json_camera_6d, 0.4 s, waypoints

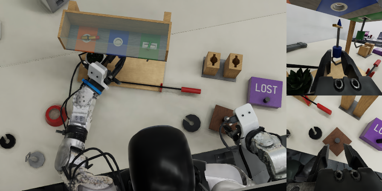R 252 83 1028, -29 -27 92, 89 -42 16, 35. L -64 -119 1039, 61 -79 12, 79 59 -17, 20. Camera 1085, 0 -27 -96
{"right": {"position": [0.252, 0.083, 1.028], "rotation": [-0.347, -0.863, -0.367, 0.892, -0.425, 0.156], "gripper": 0.035}, "left": {"position": [-0.064, -0.119, 1.039], "rotation": [-0.064, -0.199, -0.978, 0.792, 0.586, -0.171], "gripper": 0.020}}

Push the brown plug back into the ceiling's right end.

{"right": {"position": [0.258, 0.084, 1.028], "rotation": [-0.343, -0.869, -0.356, 0.899, -0.414, 0.143], "gripper": 0.036}, "left": {"position": [-0.065, -0.120, 1.037], "rotation": [-0.068, -0.194, -0.979, 0.793, 0.584, -0.171], "gripper": 0.000}}
